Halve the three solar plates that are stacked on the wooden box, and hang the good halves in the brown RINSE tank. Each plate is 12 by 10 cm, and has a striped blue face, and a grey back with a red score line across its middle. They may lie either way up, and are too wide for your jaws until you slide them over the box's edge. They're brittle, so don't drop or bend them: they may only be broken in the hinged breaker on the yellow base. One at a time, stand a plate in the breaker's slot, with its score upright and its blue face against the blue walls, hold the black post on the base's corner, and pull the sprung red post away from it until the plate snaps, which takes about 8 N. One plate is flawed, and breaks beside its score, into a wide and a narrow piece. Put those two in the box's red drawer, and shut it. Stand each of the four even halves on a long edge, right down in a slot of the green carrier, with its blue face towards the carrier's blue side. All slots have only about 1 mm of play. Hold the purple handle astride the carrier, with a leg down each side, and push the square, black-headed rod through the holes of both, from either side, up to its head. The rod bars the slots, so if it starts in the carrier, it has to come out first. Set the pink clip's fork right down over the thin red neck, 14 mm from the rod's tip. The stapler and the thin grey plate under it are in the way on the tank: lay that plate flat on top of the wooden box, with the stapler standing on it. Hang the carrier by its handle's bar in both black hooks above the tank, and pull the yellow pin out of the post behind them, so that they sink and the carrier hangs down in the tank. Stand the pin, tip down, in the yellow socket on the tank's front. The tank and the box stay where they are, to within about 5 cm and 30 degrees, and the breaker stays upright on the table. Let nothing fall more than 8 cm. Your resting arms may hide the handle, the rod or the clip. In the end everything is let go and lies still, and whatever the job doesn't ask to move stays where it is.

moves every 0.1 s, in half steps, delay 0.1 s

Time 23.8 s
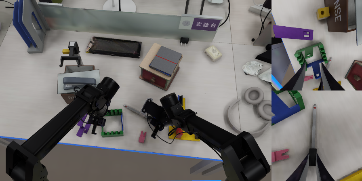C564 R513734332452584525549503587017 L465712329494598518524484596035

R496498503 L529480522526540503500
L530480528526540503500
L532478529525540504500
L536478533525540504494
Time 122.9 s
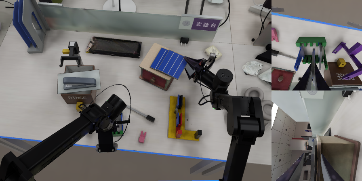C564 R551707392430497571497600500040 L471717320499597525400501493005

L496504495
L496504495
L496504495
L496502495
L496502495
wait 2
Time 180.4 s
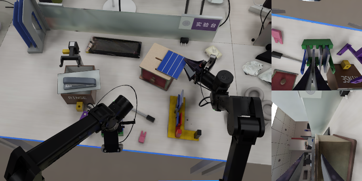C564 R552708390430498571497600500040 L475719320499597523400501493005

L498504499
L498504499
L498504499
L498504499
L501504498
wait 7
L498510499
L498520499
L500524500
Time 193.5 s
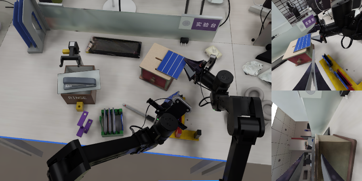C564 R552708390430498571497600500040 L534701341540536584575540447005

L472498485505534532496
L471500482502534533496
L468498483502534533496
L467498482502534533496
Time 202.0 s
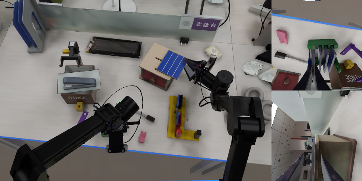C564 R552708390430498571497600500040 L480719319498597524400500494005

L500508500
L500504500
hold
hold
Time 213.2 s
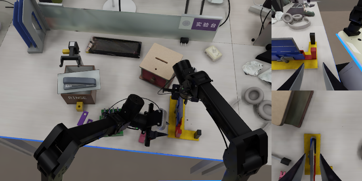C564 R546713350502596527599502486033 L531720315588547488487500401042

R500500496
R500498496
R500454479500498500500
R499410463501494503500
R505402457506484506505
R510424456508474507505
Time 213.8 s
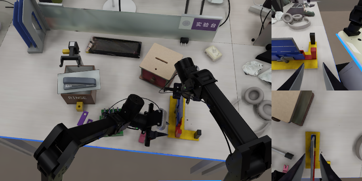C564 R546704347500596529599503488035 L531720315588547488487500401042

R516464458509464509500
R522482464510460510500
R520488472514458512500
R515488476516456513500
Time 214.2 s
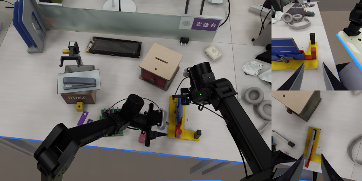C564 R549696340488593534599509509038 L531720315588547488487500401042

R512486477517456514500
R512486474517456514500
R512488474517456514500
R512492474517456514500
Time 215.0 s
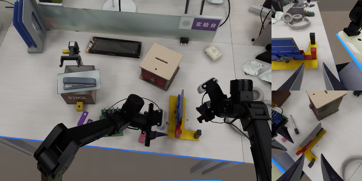C564 R557695330456581538580517557038 L531720315588547488487500401042

R507518467518454517500
R507522465518454517500
R507530465518454517500
R507536463517454518500
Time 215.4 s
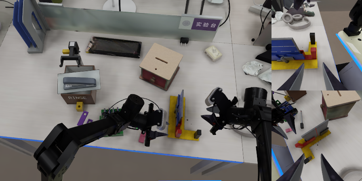C564 R561700324440573533562516577038 L531720315588547488487500401042

R507540463517454518500
R507540463519456519500
R506536464519460519500
R503528470518466517500
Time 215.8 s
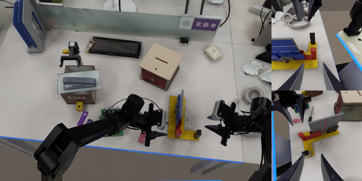C564 R565710318427565522538512591038 L531720315588547488487500401042

R502520476515472515500
R497506485509484512500
R495502488507488513500
R497502489505488512500
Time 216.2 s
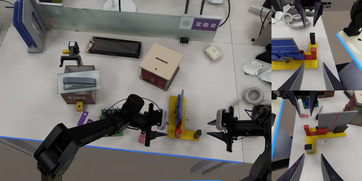C564 R567715314422561515523506597038 L531720315588547488487500401042

R498504487505488512500
R499502490503490511500
R499502490501492510500
R500502488501492510500
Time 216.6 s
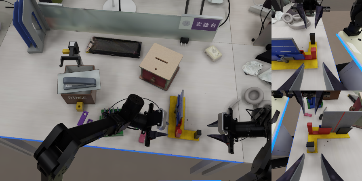C564 R568718313419557510515503599038 L531720315588547488487500401042

R498502487501492510500
R497500489501494507500
R495494493499498506500
R496490495497500505500
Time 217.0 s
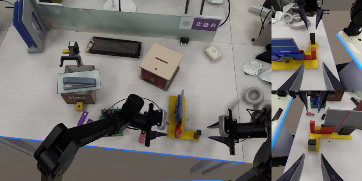C564 R569720312417556508510501599038 L531720315588547488487500401042

R496490495496502507500
R496490495496502507500
R494492494496502507500
R494490494494502506500
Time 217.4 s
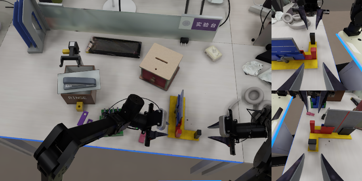C564 R569720312417556508510500600038 L531720315588547488487500401042

R494490494494502506500
R494490494494502506500
R494490494496502507500
R494490494496502507500
R494490494494502506500
R494490494494502506500
R494490494494502506500
R494490494494502506500
R494490494494502506500
R493490496496502507500
R493490496496502507500
R493490496496502507500
R493490496494502506500
R493490496494502506500
R494490494496502507500
R477500497496502507500 L519510499
R463506496495504509500 L538520498
R470502502495504509500 L532518499
R475498505498506508500 L528516499
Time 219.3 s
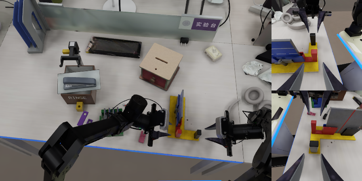C564 R566722311417556507509501600038 L535722314588546487486499401042

R475500505498506508500 L529512502
R473500504498504508500 L527514505
R480494503498504508500 L518510505
R483492502498504508500 L515508501
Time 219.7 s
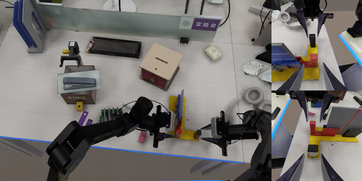C564 R563724311417556508510501600038 L539724314588546488486499401042

R481492501496504507500 L514508503
R481494501496504507500 L514510503
R481494501497504510500 L515508501
R483494502497504510500 L515508501
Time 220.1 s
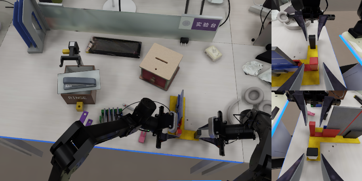C564 R561725312418556508510501599038 L542726314588546488486499401042

R481494501498504508500 L515508501
R487492500496504507500 L509506505
R491490500496504507500 L504504505
R492488498498504508462 L500502504502496501460
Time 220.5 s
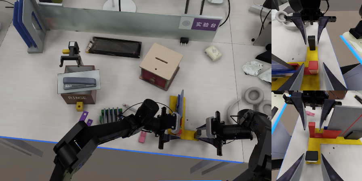C564 R559726312418556508510501599038 L544727314588546487486499401042

R492488498498502508462 L500502504502496501460
R492488498497502510477 L500502504502498501473
R492488498497502510479 L500502504502496501483
R492486498498502508479 L500502504502496501483
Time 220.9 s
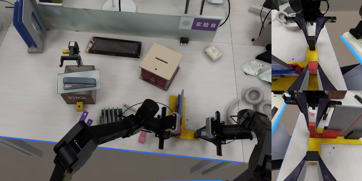C564 R559726312417556508511501599022 L544727314588546488486499401018

R492486498498502508479 L499502506502496501483
R492488498498502508490 L499502506
R492488498498502508490 L500502504
R492486498498502508490 L500502504
R492488498498502508490 L500502504
R492488498498502508490 L500502504
R492488498498502508490 L499502506
R492488498498502508490 L499502506
R492488498498502508490 L500502504
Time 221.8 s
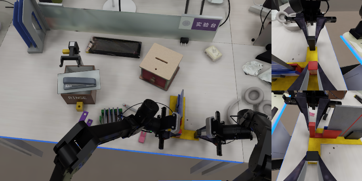C564 R559726312417556508511501599022 L544727314588546488487499401018

R492488498498502508490 L500502504
R492488498498502508490 L500502504
R492488498498502508490 L499502506
R493488501498502508490 L499502506
R493488501498504508490 L499502506
R493490501499502506490 L497504505
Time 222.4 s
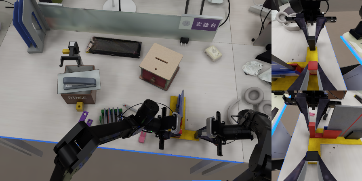C564 R560726312417556508511502599022 L545726313588546488487499401018

R492490502499502506490 L497504505
R493490501499502506490 L497502505
R493490501499502506490 L497504505
R493490501499502506490 L497504505
R493490501499504506490 L497504505
R493490501499504506490 L498502504
R492490502501502507490 L498504504
R494490503501502507490 L499504506
R494490503501502507490 L499502506
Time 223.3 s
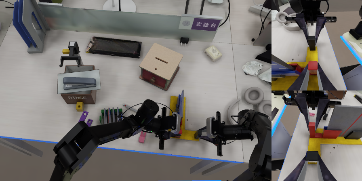C564 R560726312417556508511502599022 L545726313588546488487499401018

R494490503499502506490 L490504506501504503490
R494490503499502506490 L480506507501510503490
R493492501501502507490 L474508502501516503490
R495492502502502505490 L471510503502518501490
R495494504 L472514505504516502490
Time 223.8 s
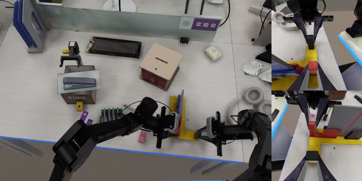C564 R559726312416554508511504599022 L542726313587546482481499402018

R498496504 L469514506504518502490
R501498503 L465520506504514502490
R501498503 L464522508503508504490
L475520509
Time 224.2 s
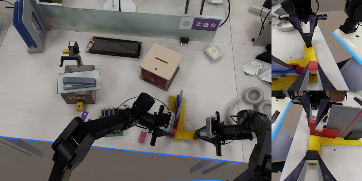C564 R558725311416553507511503599022 L538726313586544474471500404018

R503498504 L478518511
R504498505 L478520511502498505490
R504498505 L485516510499496506490
R504498505 L493512510499494506490
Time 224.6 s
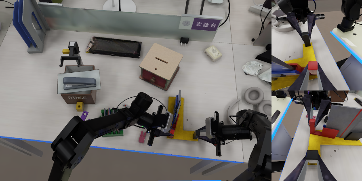C564 R558725311416553507510502600022 L537726313585544472468501405018

R504498505 L499510511499494506490
R504498505 L504508509499492506490
R504500505 L505506507499494506490
R503500504 L502508508502496505490
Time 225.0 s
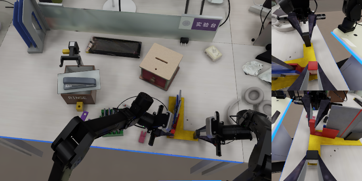C564 R558725311415553507511503599022 L538726313585544473470500405018

L499510506
L496510507
L496510507
L495510504
L497510505
L496510507
L494510506
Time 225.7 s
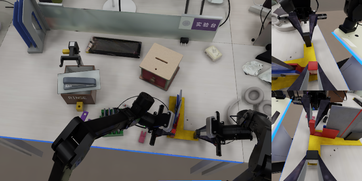C564 R558725312415553508511503599022 L538726313585545474471499404018

L494510506
L495510504
L495510504
L495510504
L495510504
L510508503501490503490
L524506502501480503490
L533504502499474502490
L535502503498470504490
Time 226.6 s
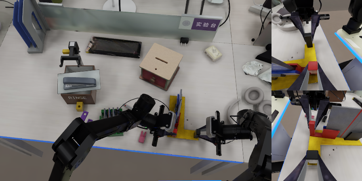C564 R559725312416553509512502599022 L541726314587545480477500403018

R497498496 L522502501499480502519
R496500495 L509502500499490502519
R496500495 L501502498497498501515
R497500496 L504494493
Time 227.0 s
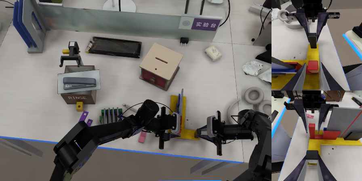C564 R559725312416553509513503599022 L544728315587548491489501401034

R497500496 L505492491496504498500
R497500496 L505492491496504498500
R497500496 L505492491497504496500
R496500495499498502519 L504492493496504495500
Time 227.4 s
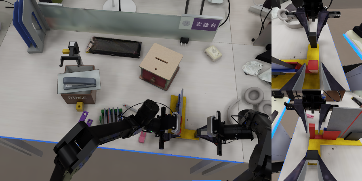C564 R559725312416553509513503599022 L544728315587549491489501401035

R497500496499498502519 L504492493496504495500
R499504497500498500515 L505492491496504495500
R506516497500496491500 L506490489497504496500
R506518497500496491500 L506492489496504495500
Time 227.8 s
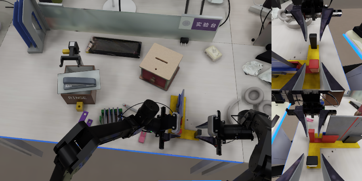C564 R558723313414549510514503599040 L544728315587548491489501401035

R507518495500496491500 L505492491496504495500
R507518495500496491500 L505492491496504495500
R507518495499496490500 L479482497496502498500
R506518494499496490500 L452472504496500498500
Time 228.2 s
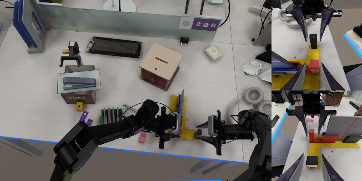C564 R558722313413549510514503599040 L544728315587549491490501401035

R507518495499496490500 L452470522495488502500
R507518495501496489500 L467478532493478505500
R532502492500496488500 L475490537491472509505
R559488489499496490500 L477494533489472508505
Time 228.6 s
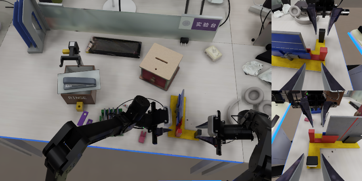C564 R558722313414549511514503599040 L535726321585552501502500400036

R557490483497494489500 L485492524491478504500
R544494483492504486495 L480492528491474504500
R540490490488514484495 L475490534490470506500
R528488499484526482494 L470488543490464506500
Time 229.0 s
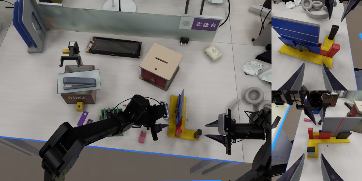C564 R566716313415550515519503598037 L531726327580558514520497402040

R511492501481530481500 L465488547492462507500
R496496507481534481500 L471486550493462505505
R491498513480538482500 L475482555493462505505
R490498518480540482500 L481478560494462503500
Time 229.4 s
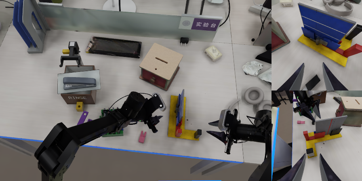C564 R566710314422556528539508592032 L523726338569565532544497410043

R495498522481542481500 L485480565495462502500
R497498523481544481500 L484486567495462502500
R499496527482546479500 L481490565492462502500
R500494530482548479495 L479484564495460502500
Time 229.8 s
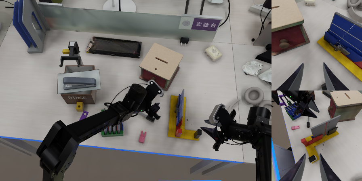C564 R560706316432563538559515580032 L519723351556568547565499424044

R502492530484550480495 L478482561496460500500
R503490531486552479500 L477482558498460499500
R503484536489552478500 L475482559498460499500
R503482540493552480500 L485488535496476498500
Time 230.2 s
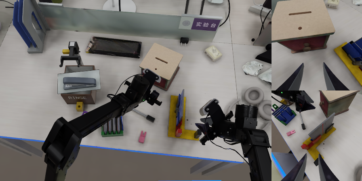C564 R555703318447573543577519561028 L514720363540569560582502443044

R505482541494552481500 L496494511497490496500
R503488540495554479500 L506498497
R500492541495554479500 L509498496
R500500538494554481500 L508498498498502495500
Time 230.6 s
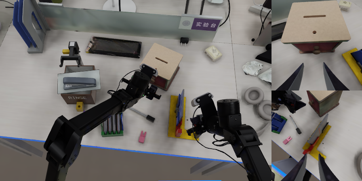C564 R550700322465581547590517539028 L511720367534570563587503451044

R499502540496554482500 L510498499
R497506539499550481500 L511496497498502495500
R498506538502544483500 L511496497498502495500
R504504534504538484500 L511496497498502495500
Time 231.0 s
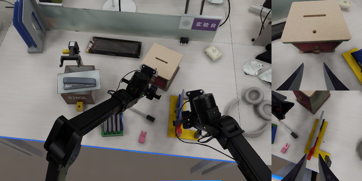C564 R545703325482587545598512515028 L511720367534570563587503451044

R511498531509528487500 L511496497498502495500
R511496531509524487500 L511496497498502495500
R508496532509522487500 L508496498
R506498531509524487500 L507496499
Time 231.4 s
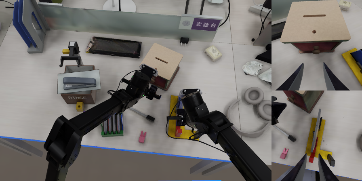C564 R543705326491590543600509502028 L511720367534570563587502451044

R507498529509524487500 L504496500
R506496531509524487500 L504496500
R509494530511520488500
R512492527513514489500 L503498499
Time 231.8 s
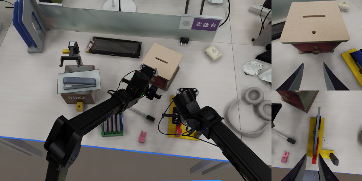C564 R541706327497591541600506493028 L511720367535570563587501451044

R515490526515510490500
R515490526515508490500
R517490527515508490500
R515490526515508490500
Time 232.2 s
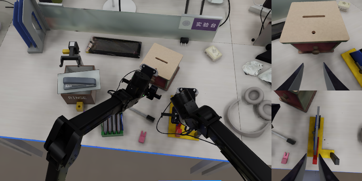C564 R541707327498591541599506491028 L512720367535570563587501450044

R515490526515508490500
R515490526515508490500
R517490527515506490500
R516490529515506490500
R514490528515506490500
R514490528515506490500
R515488526515506490500
R515488526515506490500
R514490528515506490500 L514510517491500504500
R514490528515508490500 L526520532482500508500
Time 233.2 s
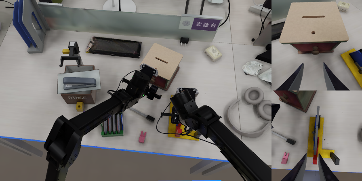C564 R541707327498591541599506490028 L512719367535570563587501450044

R514488528515508490500 L524532531481500510500
R517488527515508490500 L515540522484500509500
R515488526515506490500 L511538517490500506500
R515490526515506490500 L508532518494500503500
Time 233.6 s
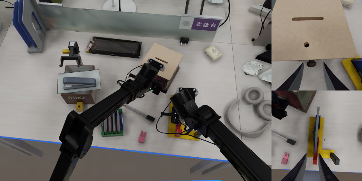C564 R541707328499591541599506490028 L518724373533576556586500450044

R515490526515506490500 L503520511
R515490526515508490500 L500508504
R515490526515508490500 L497500501500500500460
R517490527515508490500 L498500499500500500460
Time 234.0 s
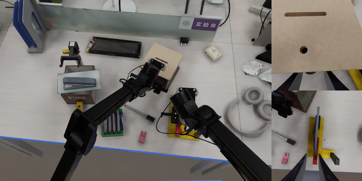C564 R541707328499591541599506490028 L519727375532577555587499450038

R517490527515506490500 L500502500500500500470
R517490527515506490500 L502500496498500499477
R515490526515506490500 L501500498498500499477
R515490526515508490500 L501500498498500499477
R515490526515508490500 L488502475
R515490526515508490500 L476502453
